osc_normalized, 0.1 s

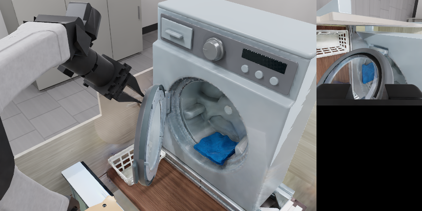R 278 89 321, 66 3 -75, 75 2 66, 12. Camera -41 -324 688, 54 59 -60, 74 -67 0

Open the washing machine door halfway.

[0.000, 0.000, 0.000, 0.002, 0.003, 0.004, 0.63]
